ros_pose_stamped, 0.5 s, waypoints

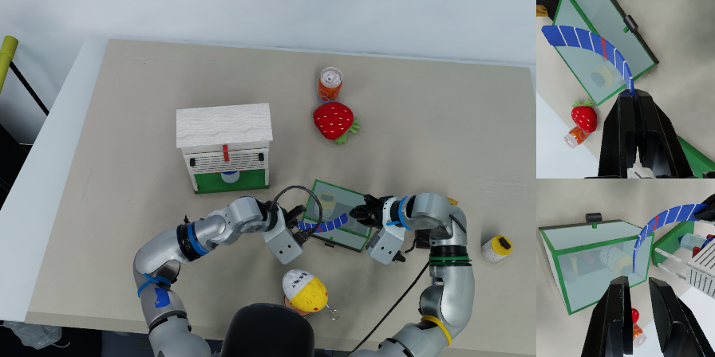R 316 -147 189, 21 56 -80, 14 80 59, 19. L 304 -21 164, 28 -52 -81, -41 70 -58, 2. Camera -34 12 1058, 44 3 -90, 7 -100 1
right_pose: {position: {x: 0.3157, y: -0.1473, z: 0.1892}, orientation: {x: 0.099, y: 0.944, z: 0.304, w: 0.078}}
right_gripper: {position: 0.0194}
left_pose: {position: {x: 0.3037, y: -0.0214, z: 0.1642}, orientation: {x: -0.247, y: 0.919, z: -0.299, w: 0.070}}
left_gripper: {position: 0.0018}

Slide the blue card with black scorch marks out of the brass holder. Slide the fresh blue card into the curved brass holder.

right_pose: {position: {x: 0.3204, y: -0.1288, z: 0.1625}, orientation: {x: 0.107, y: 0.938, z: 0.321, w: 0.073}}
right_gripper: {position: 0.0202}
left_pose: {position: {x: 0.3036, y: -0.0215, z: 0.1642}, orientation: {x: -0.248, y: 0.918, z: -0.300, w: 0.070}}
left_gripper: {position: 0.0000}
